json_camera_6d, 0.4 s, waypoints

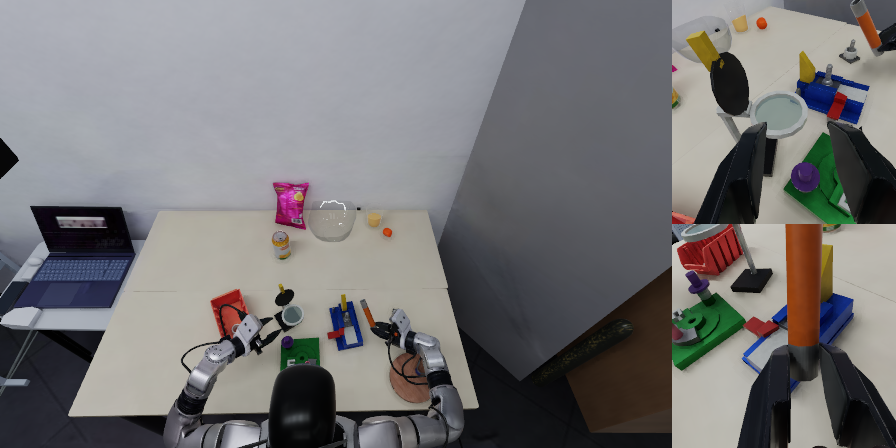R 122 319 1026, -82 -14 56, 55 -47 69, 18. L -174 285 930, 70 -25 67, 65 62 -44, 39. Camera 1089, 2 -65 -76
{"right": {"position": [0.122, 0.319, 1.026], "rotation": [-0.161, -0.873, -0.460, 0.552, -0.466, 0.691], "gripper": 0.018}, "left": {"position": [-0.174, 0.285, 0.930], "rotation": [0.304, -0.742, -0.597, 0.648, 0.621, -0.441], "gripper": 0.039}}

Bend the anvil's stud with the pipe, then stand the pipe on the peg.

{"right": {"position": [0.060, 0.301, 1.028], "rotation": [0.047, -0.783, -0.621, 0.532, -0.506, 0.679], "gripper": 0.000}, "left": {"position": [-0.088, 0.275, 0.941], "rotation": [0.134, -0.749, -0.649, 0.736, 0.514, -0.441], "gripper": 0.038}}
